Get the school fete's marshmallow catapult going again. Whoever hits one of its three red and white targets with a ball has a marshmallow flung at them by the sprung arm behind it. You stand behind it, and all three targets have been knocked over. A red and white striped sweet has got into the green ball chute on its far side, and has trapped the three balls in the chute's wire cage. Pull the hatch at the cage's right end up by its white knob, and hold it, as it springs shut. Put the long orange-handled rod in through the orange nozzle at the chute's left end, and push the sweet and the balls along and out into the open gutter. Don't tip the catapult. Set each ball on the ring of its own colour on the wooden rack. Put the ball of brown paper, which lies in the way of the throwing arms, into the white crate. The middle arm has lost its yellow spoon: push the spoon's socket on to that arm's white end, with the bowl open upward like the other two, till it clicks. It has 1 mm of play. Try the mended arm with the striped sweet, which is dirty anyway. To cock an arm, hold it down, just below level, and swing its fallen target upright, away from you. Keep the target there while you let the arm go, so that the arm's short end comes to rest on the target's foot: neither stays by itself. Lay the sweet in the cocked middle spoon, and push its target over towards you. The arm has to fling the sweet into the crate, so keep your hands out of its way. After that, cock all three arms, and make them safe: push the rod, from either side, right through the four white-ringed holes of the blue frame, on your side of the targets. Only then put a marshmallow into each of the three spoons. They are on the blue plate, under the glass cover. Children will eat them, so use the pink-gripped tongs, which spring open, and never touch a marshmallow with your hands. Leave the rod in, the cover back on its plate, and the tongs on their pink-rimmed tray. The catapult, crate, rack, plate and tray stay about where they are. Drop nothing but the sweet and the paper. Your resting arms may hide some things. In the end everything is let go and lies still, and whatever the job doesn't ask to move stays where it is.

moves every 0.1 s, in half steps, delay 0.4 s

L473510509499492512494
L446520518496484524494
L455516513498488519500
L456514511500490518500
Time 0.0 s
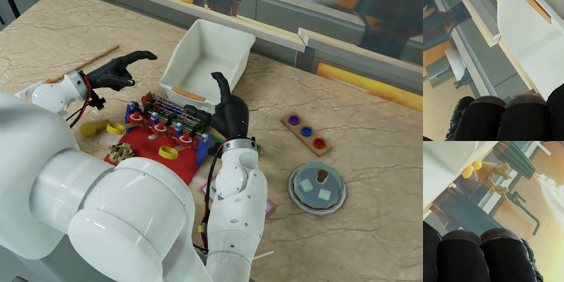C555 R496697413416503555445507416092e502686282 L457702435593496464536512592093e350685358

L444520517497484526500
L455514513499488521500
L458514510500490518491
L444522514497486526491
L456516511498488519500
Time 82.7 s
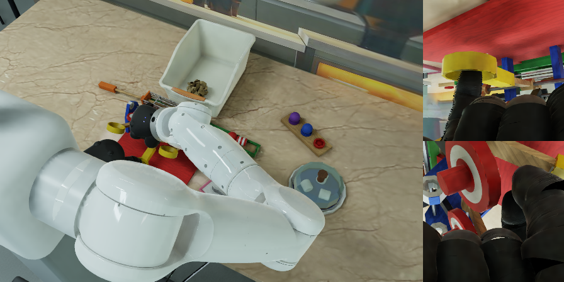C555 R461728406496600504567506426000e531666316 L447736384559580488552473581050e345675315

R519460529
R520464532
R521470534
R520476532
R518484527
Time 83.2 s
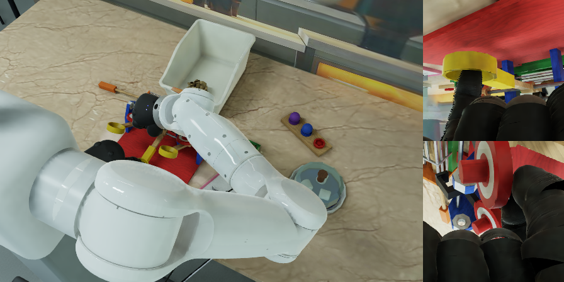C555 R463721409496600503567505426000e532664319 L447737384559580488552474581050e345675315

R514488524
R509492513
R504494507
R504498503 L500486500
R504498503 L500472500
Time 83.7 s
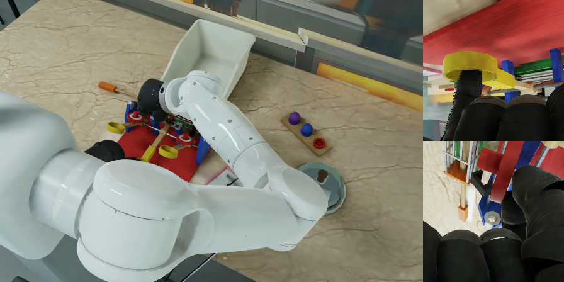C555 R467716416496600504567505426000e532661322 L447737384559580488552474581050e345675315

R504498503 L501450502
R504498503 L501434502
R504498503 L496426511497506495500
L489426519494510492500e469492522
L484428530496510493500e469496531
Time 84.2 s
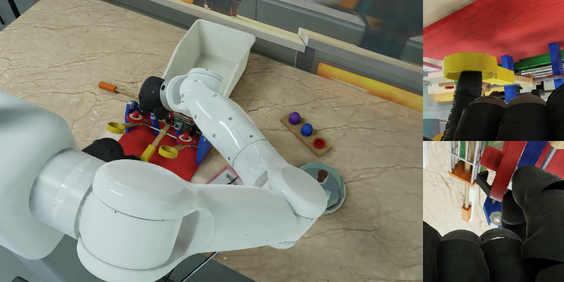C555 R467715417496600504567506426000e532661323 L446733384558581488553474581050e344674315

L492454520500508496500
R495488489 L495458527499510494500
R489474478 L495448536493514490500
R484466472 L493436553495514489500
R490478480 L494458538497510495500
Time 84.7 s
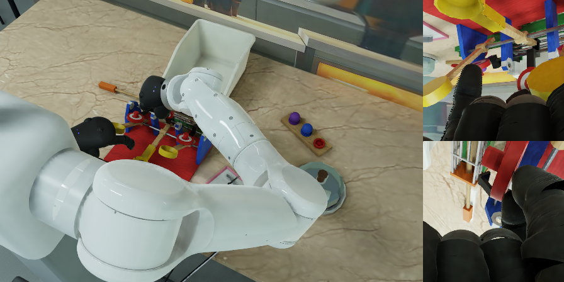C555 R468715417496600504567506426000e532661323 L444717387560577481556476579050e339672317

R512488488501508506514e505506475 L501468547497512495500
R533492490498516510507e510504462 L506468557493516490500
R542494486497520513500 L507466577495518489500
R529496490499512507500 L504478554496510493500
R528500493499512507505 L510494555497510495500
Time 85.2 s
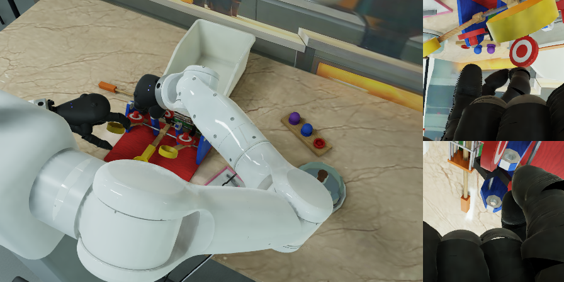C555 R466709413495600504566506425001e534660320 L443706395563571468564477574050e337675327

R531498496498516510505 L519504560491516491500
R540500496497520513500 L523504578493516490500
R527500496497514508500 L515502553497510495500
R525502497497514508505 L518512549496508496500e513496572
R529500499498516510505 L524522553492512493500e522494585
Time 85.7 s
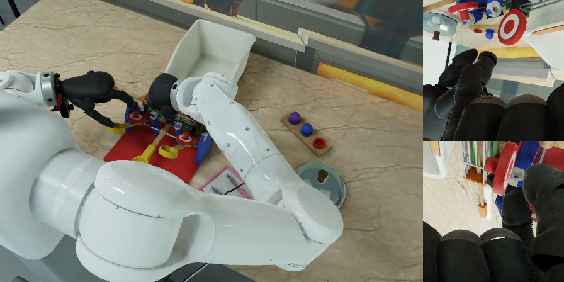C555 R474708412487599504554511417005e536660312 L445701408563563455571477566050e339680346

R537500497497520513500 L524528566494514492500
R526502498497514508500 L519516547497508495500
R528506497497514508505 L519522547495510494500e534488568
R531504500497520513505 L519532551490516489500e546476593
R538506499496522511500 L516538559490516494500
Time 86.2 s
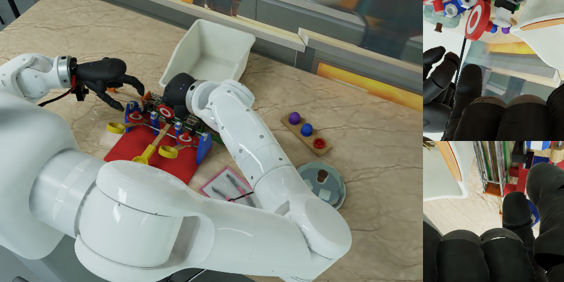C555 R482707412478598505540513409008e538659307 L450705422561556444577476559050e346681367

R540510500495524513506 L511520535496508497500
R546514502495530518506 L499512512
R549522500495532518507 Le489480519
R544526498495532518505 Le488476521
R542532499494532519507
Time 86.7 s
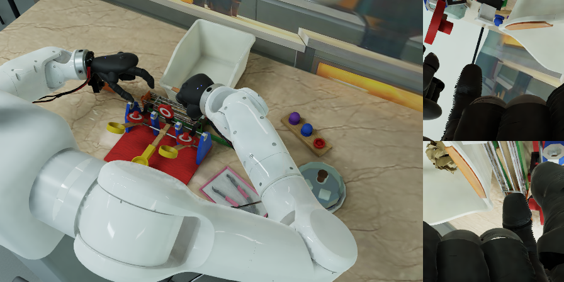C555 R489707412470595507523514404013e539658302 L454711434559548434581473553050e355676386

R542536499494532519506
R539544498495532518507
R537548497495532518506 Le489478519
R530554497494530519507 Le488474521
R526548498495524516505
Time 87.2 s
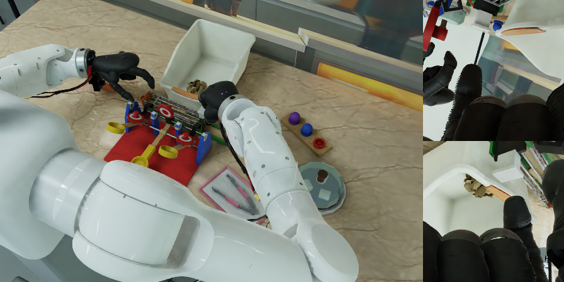C555 R500712413457589514493512401023e538660296 L454712435557549434582474551050e354672391

R519540497496518511500
R515532499497516508506e482522495
R508528498497512508506e483520497
R505526497497510508500 Le494478519
R506520499498508505500 Le494476519
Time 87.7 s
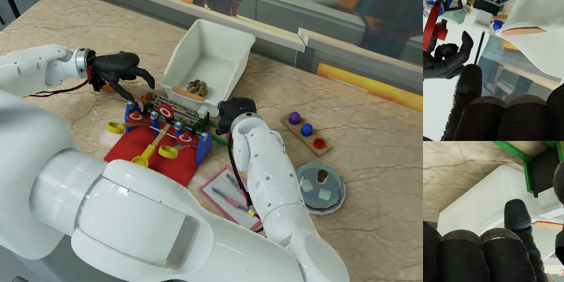C555 R509723414449583523467506406031e535664294 L454712435557549434582474551050e353669394

R506516499500508504500
R504514500500508504500
R504516498497506504500
R504516500499506503500
R504510500 Le496482515
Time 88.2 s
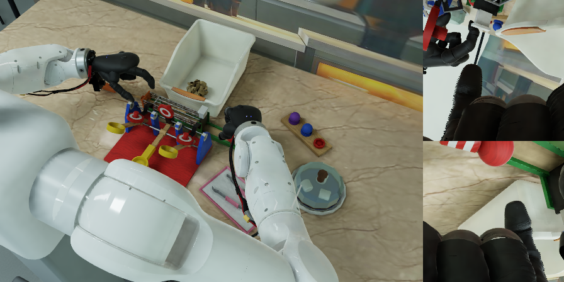C555 R512728414446580527457502410036e532667293 L454712435557549434582474551050e352667396

R499506498 Le496482515
hold
hold
hold
R512518510
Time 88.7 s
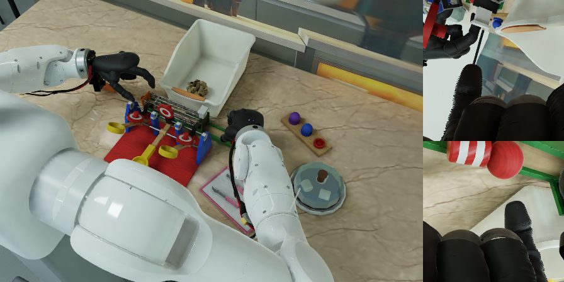C555 R513731414446579529453501412036e531669293 L454712435558548434581473552050e352666397

R522536522
R518542518
R506538508
R499530503
R498522501
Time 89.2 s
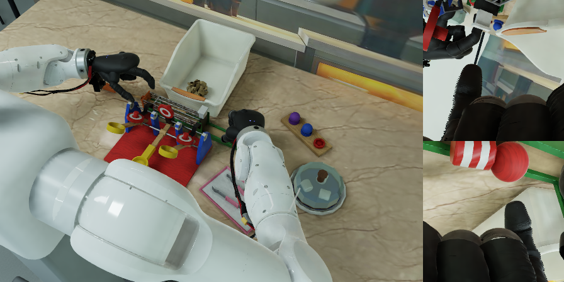C555 R514733415446579529453501412036e530669294 L454712435557548434581474552050e352665397

R498510501498500501478
R497504499498500501478
R497500499500500500493
R497500499500500500494
R497500499500500500494
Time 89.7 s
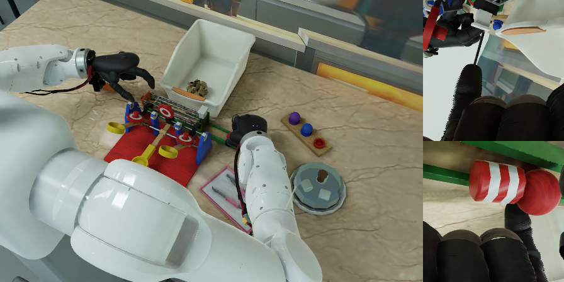C555 R516740417446579529453500412032e528672299 L454712435558548434581473552050e352664398

R500468500500500500504
R502438499
R535440498501502493500
R562462494499504485500
R574474492496506484500
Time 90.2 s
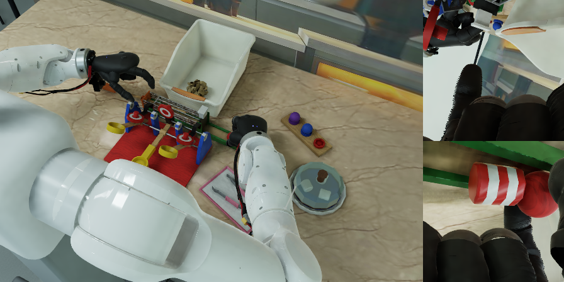C555 R516740417446579529452500412027e528672298 L454712435558548434581473552050e352664398

R546482497498504492500
R549490496499504494500
R562498489498504492500
R580498485498506487500
R554496491498504492500
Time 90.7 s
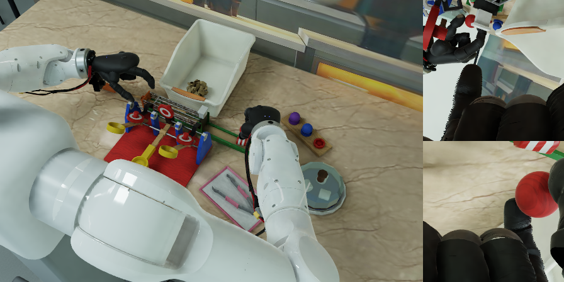C555 R526730415452583529450502413027e533666295 L454712435558548434581473552050e352664398

R554498491499504494500
R564500489499504494500
R581502484497504490500
R554500491498502492500
R554498491499504494500
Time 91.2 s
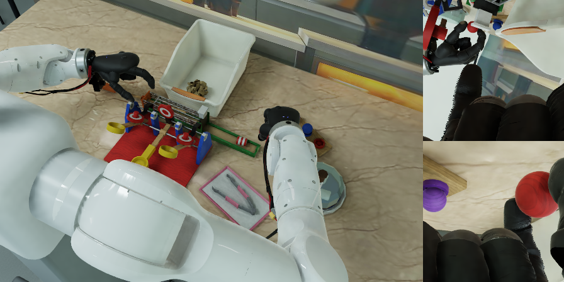C555 R539729413458586529448504415027e535664294 L454712435558548434581473552050e352664398

R564500489499504494500
R576502487497504490500
R554500491498504492500
R542498495499504494500
R539498494
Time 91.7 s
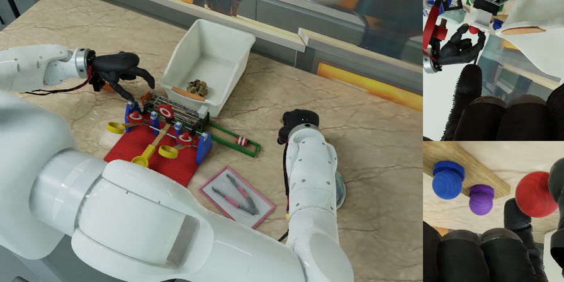C555 R553730410464589529447506416027e537662295 L454712435558548434581473552050e352664398

R539498494500502496500
R533498495
R525500497498502496500
R521500496
R514500497498500496500
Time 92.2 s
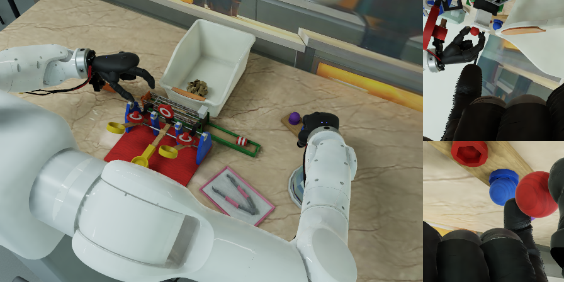C555 R565730408469591529445507417027e538660296 L454712435558548434581473552050e352664398

R514502497
R516500496501502497500
R517500498
R510502497
R506500499
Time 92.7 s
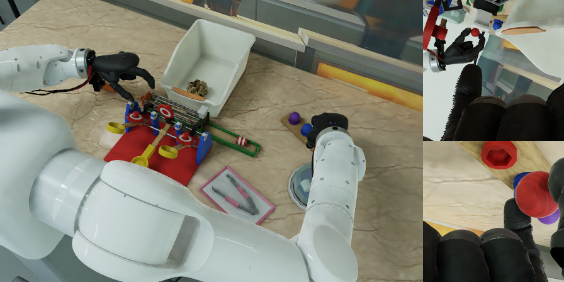C555 R570730407472592528444508417027e538660297 L454712435558548434581473552050e352664398

hold
hold
hold
hold
R517512521493500504500
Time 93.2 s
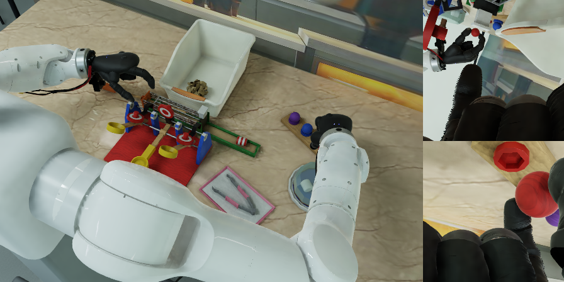C555 R573730407473592529444509418027e538660299 L454712435558548434581473552050e352664398

R531524540486500507500
R525528541490500507500
R512530530496500504500
R505530511
R501522506
R499512503500500500515
R498504501500500500515
R500500500500500500506
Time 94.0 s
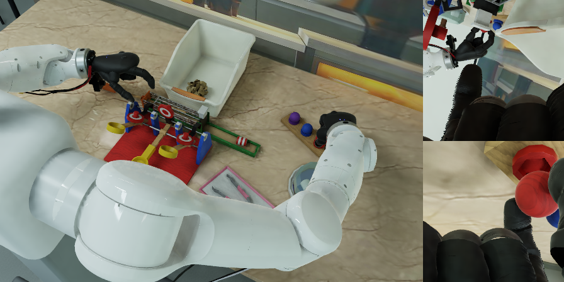C555 R578737413469593521444500417027e536661312 L454712435558548434581473552050e352664398

hold
hold
hold
R486464498
R472428498
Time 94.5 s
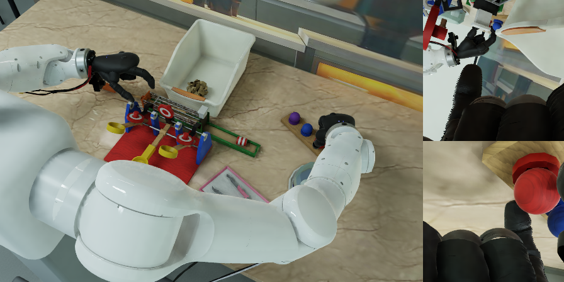C555 R578739413469593521444500417034e535662314 L454712435558548434581473552050e352664398

R451440495
R437472491503496501500
R425494488
R428498489
R425502493501498502500
R425504493
R425506493499496503500
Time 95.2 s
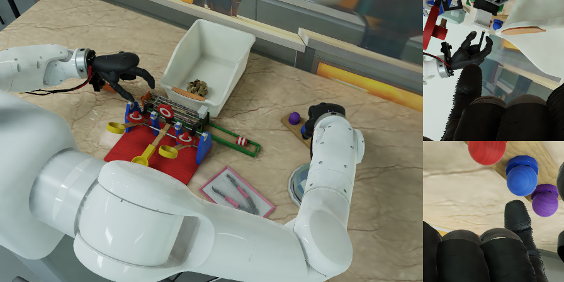C555 R567729413468592522444501417034e538660303 L454712435558548434581473552051e352664398

R422508492
R424512491499496503500
R424514491
R425512493501498502500
R428512493
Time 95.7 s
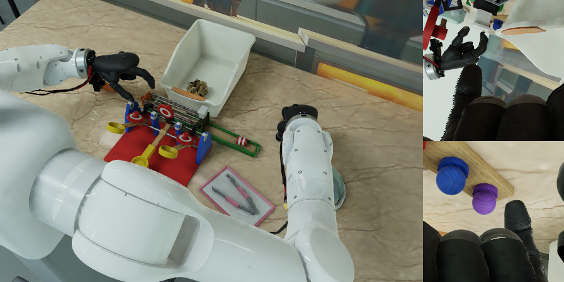C555 R549729412467592523445501416034e537661296 L454712435558548434581473552051e352664398

R450510494
R460506495499496503500
R462502496
R461504497e488514495
R467504496e488514495
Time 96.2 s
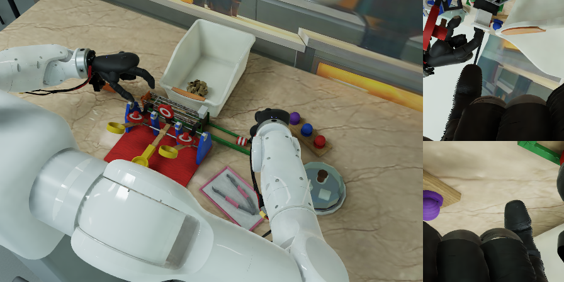C555 R532731411466591523446501416034e535664293 L454712435558548434581473552051e352664398

R474502497
R481502498
R482502500
R481502498501500502500
R481502498
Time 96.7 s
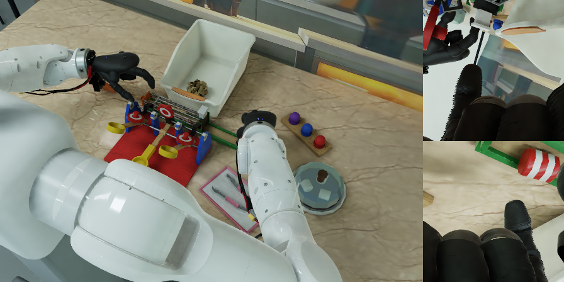C555 R524732410465591522448500415034e533666292 L454712435558548434581473552051e352664398

R483502497
R488502499
R493502499
R497502499
hold
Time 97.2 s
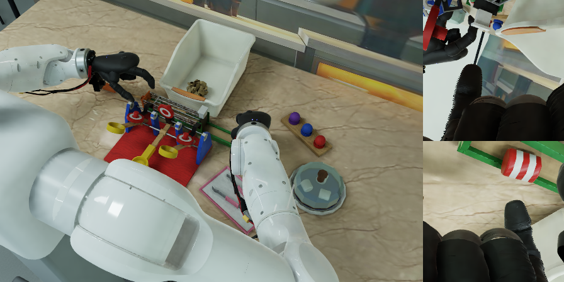C555 R521732410464591523447501415034e533667292 L454712435558548434581473552051e352664398

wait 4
R507516514
R516532532
R514538529
R508536516
R503528505
R502520504
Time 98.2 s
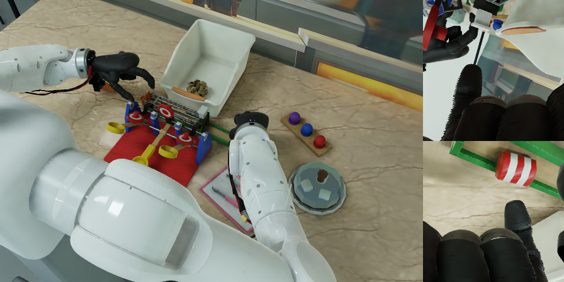C555 R521734411464591522448500415034e532668294 L454712435558548434581473552051e352664398

R502508504500500500472
R501502502500500500472
R504498500500500500491
R504500500500500500492
R504500500500500500492
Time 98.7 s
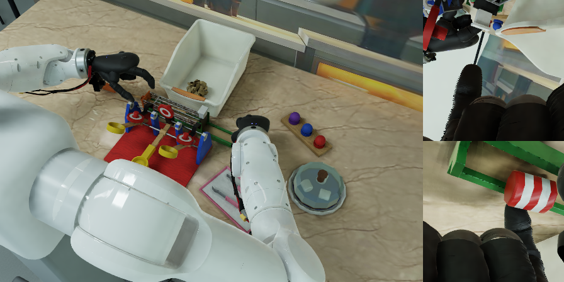C555 R522742414464591522448500415028e529671298 L454712435558548434581473552051e352664398

R504500500500500500492
R504476500
R504454500
R503438505
R502438504
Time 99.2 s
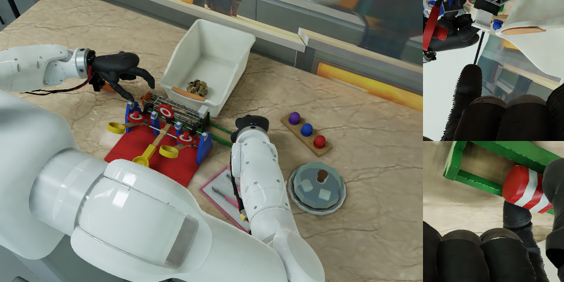C555 R521742414464590522448500415020e529671298 L454712435558548434581473552051e352664398

R502460504
R504484503
hold
hold
hold
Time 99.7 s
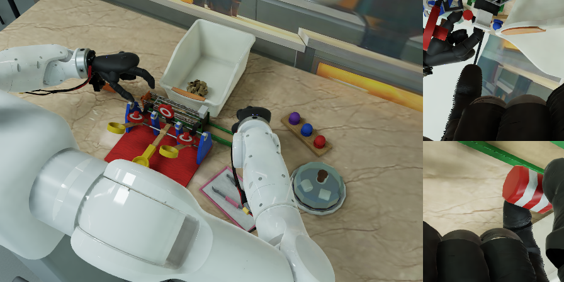C555 R522732414464591522448499415020e532668296 L454712435558548434581473552051e352664398

R462474496502486495490
R422450492502470490490
R403434488502464490490
R410430484501466488490
R412428481501468488490
R412428479502468490490
R409432474501466488490
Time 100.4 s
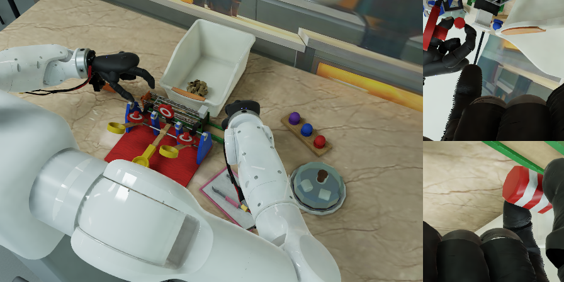C555 R512725413465592518459502409020e534666295 L454712435558548434581473552051e352664398

R408436472501466488490
R417454472502468490490
R427470474502472490490
R433478473500476491490
R432492471501476493490
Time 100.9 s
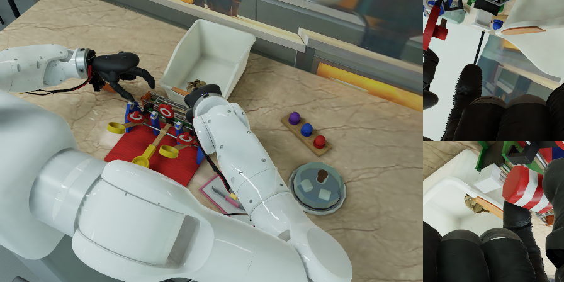C555 R490708407471595507487504401020e537662296 L454712435558548434581473552051e352664398

R431506469501476493490
R432516467498476492490
R436526469498476492490
R443538470499478494490
R445546469497480495490e479526504
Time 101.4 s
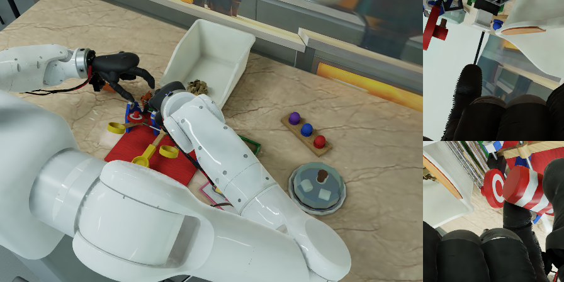C555 R473703400478598502511505401020e537662300 L454712435558548434581473552051e352664398

R465532479496490497490e482520500
R469538482497492499490
R468552480500488496490
R459564471497484495490
R473538482497492499490
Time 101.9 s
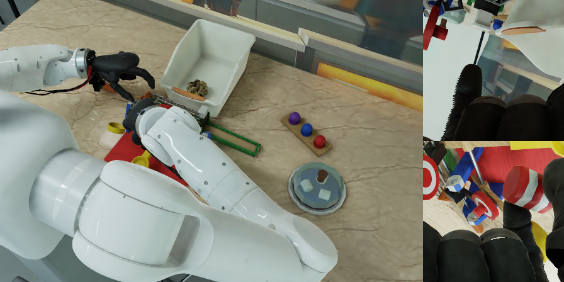C555 R460711392485599498529502404020e533666302 L454712435558548434581473552051e352664398

R489536496498496501490
R496546506
R498546501
R497532499
R498516501
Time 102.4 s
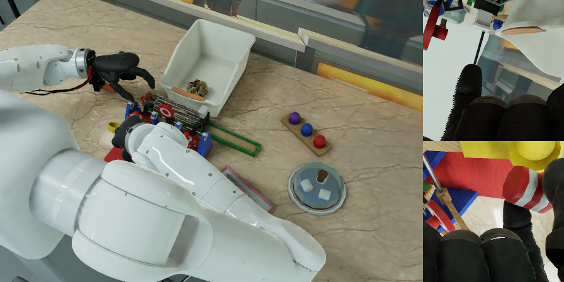C555 R453721389488599497537501407020e530670302 L454712435558548434581473552051e352664398

R497506499
R497502499500498500514
R497502499500498500514
R497500499500500500509
hold
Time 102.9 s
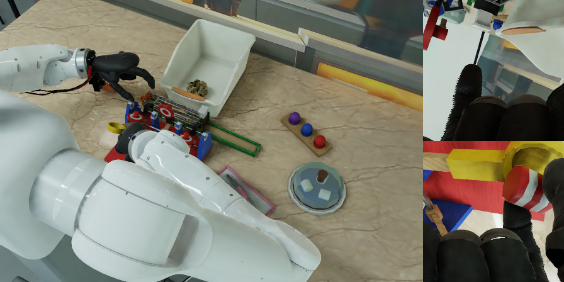C555 R454728390488599496537501407020e529671303 L454712435558548434581473552051e352664398

hold
hold
hold
R498470492
R497438486499502503500
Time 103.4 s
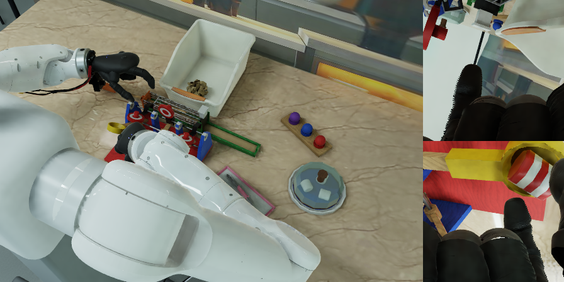C555 R453729390488599496537501407027e529671302 L454712435558548434581473552051e352664398

R515434486504514516505
R533450486508522525505
R545468478504524527507
R545468478504526527506
R546468480504526527507
R544472476503524528506
R545476478504524527507
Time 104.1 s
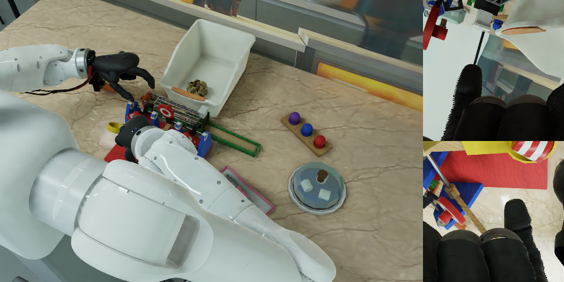C555 R455716386475597500527508404032e533666295 L454712435558548434581473552051e352664398

R543478479504526527505
R539484479503522525507
R530490480503518519506
R526494485501516515500
R515496490500508509500
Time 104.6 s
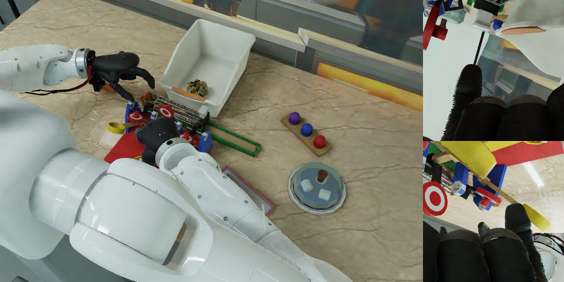C555 R465707382451586514502517401042e538655280 L454712435558548434581473552051e352664398

R514498493501506506505
R515494495503508510505
R516498492501510511500
R519500493500510509500
R519500493502510508500
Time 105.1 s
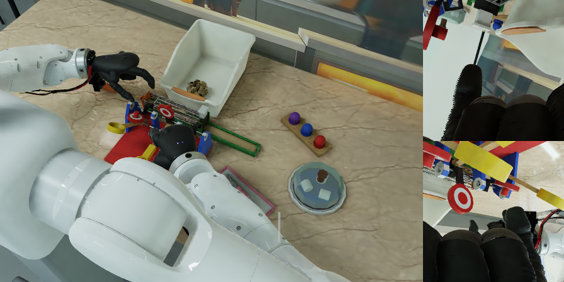C555 R470704379441577522486518403049e540647273 L454712435558548434581473552051e352664398

R517500494501508506500
R510504497
R507502501
R505500502
hold
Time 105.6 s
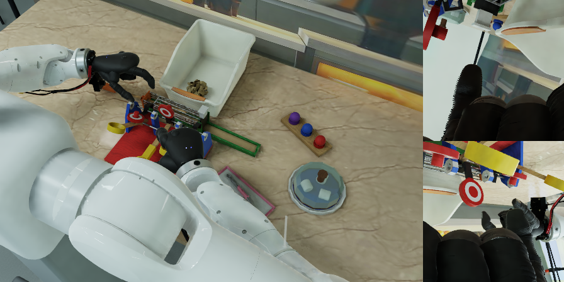C555 R473703377435571528477518404052e540644271 L454712435558548434581473552051e352664398

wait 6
L522508489
L540518478
L548524463
L543526461
L520518459
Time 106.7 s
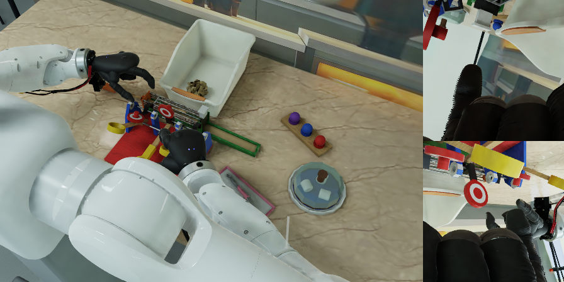C555 R474703377435571529476517404052e540643271 L454712435558549434581473552051e352665397

L498508456e478494495
L484504463e470488497
L484504468
L487502473
L488502475
